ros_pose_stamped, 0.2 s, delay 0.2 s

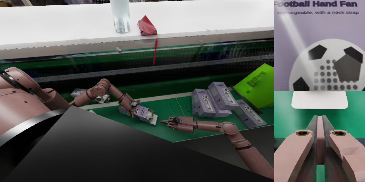R 312 -73 56, 1 82 -57, 100 -2 0, 0. L 314 84 70, -1 -70 -72, -100 1 1, 78. Base. Head 19 53. Camera 57 22 681, 57 21 -79, 33 -94 -1
right_pose: {position: {x: 0.3118, y: -0.0727, z: 0.0557}, orientation: {x: -0.633, y: -0.621, z: -0.330, w: 0.324}}
right_gripper: {position: 0.0000}
left_pose: {position: {x: 0.3143, y: 0.0842, z: 0.0699}, orientation: {x: 0.653, y: -0.657, z: 0.262, w: 0.271}}
left_gripper: {position: 0.0778}
base: {forward: 0.0000, left: 0.0000, turn_left: 0.000}
head: {pan: 0.340, tilt: 0.917}

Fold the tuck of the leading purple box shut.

right_pose: {position: {x: 0.3134, y: -0.0693, z: 0.0611}, orientation: {x: -0.632, y: -0.621, z: -0.331, w: 0.324}}
left_pose: {position: {x: 0.3154, y: 0.0835, z: 0.0819}, orientation: {x: 0.651, y: -0.658, z: 0.264, w: 0.270}}
left_gripper: {position: 0.0742}
